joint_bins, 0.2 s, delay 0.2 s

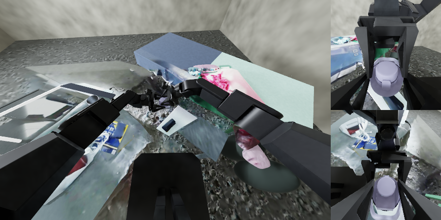R joints -43 19 57 -69 -39 50 32, 550 33 330, 1 77 -63, 100 -1 0, 53. L joints 39 -19 -50 49 -2 -63 44, 551 26 307, -3 -100 -7, -100 3 -1, 70. Torso joints 100. Base. Camera 218 26 790, 50 -2 -87, -1 -100 1

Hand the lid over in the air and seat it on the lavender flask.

128 135 127 121 118 130 135 138 128 128 128 128 126 128 134 77 128 128 128 128
